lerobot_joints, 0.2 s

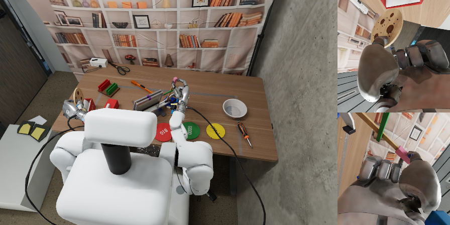R joints -63 -8 -20 -105 -4 2 -33, 609 -90 260, 72 69 5, -69 70 19, 18, tips -61 -153 229, -58 -179 229, -31 -148 132, -10 -150 128, 9 -157 121. L joints 76 7 -4 -140 9 68 58, 425 494 213, 79 23 -57, -28 96 -1, 4, tips -52 163 212, -54 177 214, -28 156 122, -8 158 118, 12 163 109. Camera -287 -155 1106, 61 7 -79, 11 -99 0
{"right_j1.pos": -62.8, "right_j2.pos": -7.5, "right_j3.pos": -20.2, "right_j4.pos": -104.8, "right_j5.pos": -3.8, "right_j6.pos": 1.7, "right_j7.pos": -32.7, "right_grip.pos": 19, "right_thumb_x.pos": -60.6, "right_thumb_y.pos": -152.6, "right_thumb_z.pos": 228.5, "right_index_x.pos": -57.8, "right_index_y.pos": -178.9, "right_index_z.pos": 229.0, "right_middle_x.pos": -30.9, "right_middle_y.pos": -147.9, "right_middle_z.pos": 132.3, "right_ring_x.pos": -9.9, "right_ring_y.pos": -149.6, "right_ring_z.pos": 128.4, "right_little_x.pos": 9.3, "right_little_y.pos": -156.7, "right_little_z.pos": 120.9, "left_j1.pos": 75.9, "left_j2.pos": 7.5, "left_j3.pos": -3.8, "left_j4.pos": -140.1, "left_j5.pos": 9.3, "left_j6.pos": 67.5, "left_j7.pos": 57.9, "left_grip.pos": 4, "left_thumb_x.pos": -52.1, "left_thumb_y.pos": 163.4, "left_thumb_z.pos": 212.1, "left_index_x.pos": -53.6, "left_index_y.pos": 177.2, "left_index_z.pos": 214.2, "left_middle_x.pos": -28.4, "left_middle_y.pos": 155.9, "left_middle_z.pos": 121.7, "left_ring_x.pos": -7.9, "left_ring_y.pos": 158.4, "left_ring_z.pos": 118.0, "left_little_x.pos": 12.2, "left_little_y.pos": 163.0, "left_little_z.pos": 108.7}

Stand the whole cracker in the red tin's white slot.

{"right_j1.pos": -61.1, "right_j2.pos": -8.0, "right_j3.pos": -18.9, "right_j4.pos": -102.8, "right_j5.pos": -2.8, "right_j6.pos": 2.5, "right_j7.pos": -31.7, "right_grip.pos": 0, "right_thumb_x.pos": -60.6, "right_thumb_y.pos": -152.5, "right_thumb_z.pos": 228.6, "right_index_x.pos": -57.8, "right_index_y.pos": -179.0, "right_index_z.pos": 229.1, "right_middle_x.pos": -30.9, "right_middle_y.pos": -147.9, "right_middle_z.pos": 132.3, "right_ring_x.pos": -9.9, "right_ring_y.pos": -149.7, "right_ring_z.pos": 128.4, "right_little_x.pos": 9.3, "right_little_y.pos": -156.7, "right_little_z.pos": 120.9, "left_j1.pos": 73.4, "left_j2.pos": 1.7, "left_j3.pos": -2.0, "left_j4.pos": -137.8, "left_j5.pos": 17.6, "left_j6.pos": 66.6, "left_j7.pos": 54.4, "left_grip.pos": 0, "left_thumb_x.pos": -52.1, "left_thumb_y.pos": 163.3, "left_thumb_z.pos": 212.2, "left_index_x.pos": -53.4, "left_index_y.pos": 176.9, "left_index_z.pos": 214.0, "left_middle_x.pos": -28.4, "left_middle_y.pos": 155.9, "left_middle_z.pos": 121.6, "left_ring_x.pos": -7.9, "left_ring_y.pos": 158.4, "left_ring_z.pos": 118.0, "left_little_x.pos": 12.2, "left_little_y.pos": 163.0, "left_little_z.pos": 108.7}
